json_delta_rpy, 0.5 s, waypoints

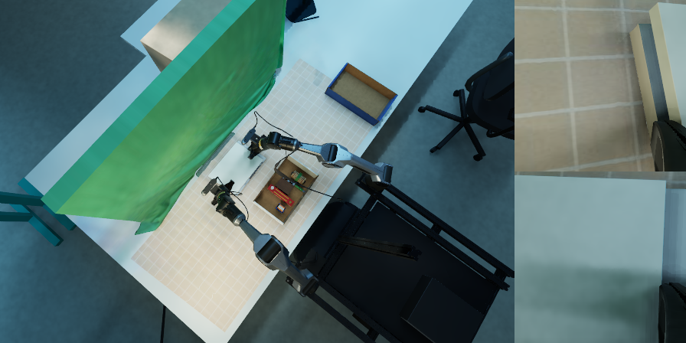R 575 -27 33, 44 25 -86, 16 -97 -20, 0. L 560 214 39, 46 -22 -86, -6 -97 22, 0. Camera 319 238 1218, 13 -16 -98, -78 -63 0

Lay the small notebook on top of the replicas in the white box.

{"right": {"position": {"x": -29.3, "y": -5.3, "z": 64.7}, "rotation": {"roll": 0.8, "pitch": -0.6, "yaw": 0.5}}, "left": {"position": {"x": -29.1, "y": -11.7, "z": 62.1}, "rotation": {"roll": -0.6, "pitch": -0.3, "yaw": -1.2}}}
